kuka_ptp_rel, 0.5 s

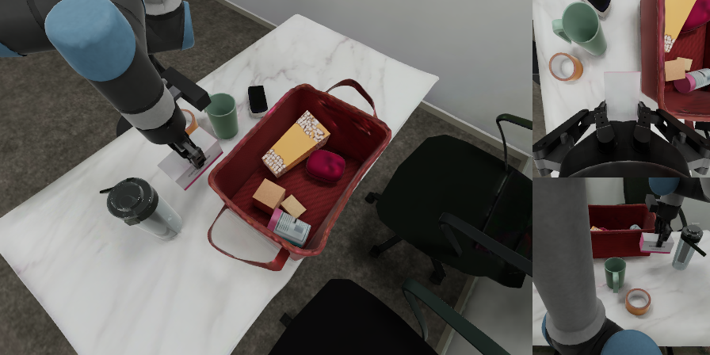R joints -215 -87 114 -113 -86 -127, 458 -132 165, -2 10 -99, 100 3 -2, 51. Camera 770 -222 603, -31 33 -89, 74 67 -1

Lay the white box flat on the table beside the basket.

PTP_REL {A1 -2.11, A2 0.48, A3 10.62, A4 -13.57, A5 -2.33, A6 4.13}
GRIP(50.9)
